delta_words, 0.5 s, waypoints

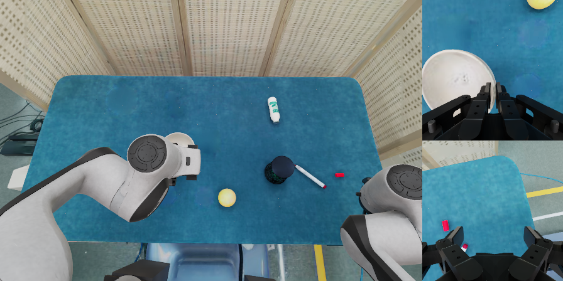R 468 722 63, 33 94 -5, -20 1 -98, 85. L -114 709 189, 0 98 19, -2 19 -98, 7. Camera 884, 0 93 36, 100 0 0

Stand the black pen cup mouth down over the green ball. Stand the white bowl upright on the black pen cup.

R right 28 near 15 cw 2 tipleft 4 L right 83 up 8 near 3 tipnear 1 cw 14 close 7
